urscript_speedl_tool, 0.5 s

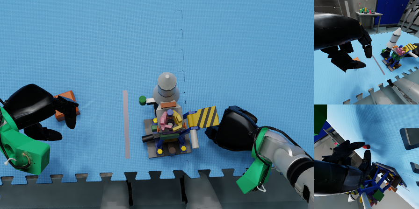R 166 1014 253, 2 87 49, -100 -2 6, 18, tips -2 70 133, -2 95 131, -43 38 56. L -186 854 206, 33 93 -17, -73 14 -66, 20, tips 11 -73 132, 10 -96 132, -37 -38 67. Camera 1040, 0 96 29, 100 0 0

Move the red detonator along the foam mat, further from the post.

speedl(in_tool([0.000, 0.001, 0.015, 0.00, 0.00, 0.00]), a=5) # right
rq_move(195) # right
set_thumb([0.000, 0.000, 0.000]) # right
set_index([0.000, 0.000, 0.000]) # right
set_middle([0.000, 0.000, 0.000]) # right
speedl(in_tool([0.001, 0.000, 0.000, 0.00, 0.00, 0.00]), a=5) # left
rq_move(191) # left
set_thumb([0.000, 0.000, 0.000]) # left
set_index([0.000, 0.000, 0.000]) # left
set_middle([0.000, 0.000, 0.000]) # left
